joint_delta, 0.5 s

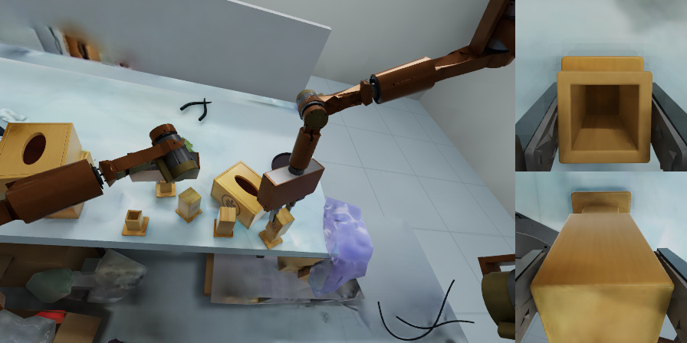R joints 52 48 -40 -104 109 60 57, 562 -335 112, -19 1 -98, 17 -99 -4, 42. L joints -15 104 -22 -47 -40 83 -66, 775 -85 49, 34 -5 -94, -14 -99 1, 31. Base. Head -27 53. Camera 332 -20 642, 52 -43 -74, -38 -89 25

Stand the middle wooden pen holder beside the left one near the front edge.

R490534481491440473565495 L486489534488465495485497 B500500500 E500500
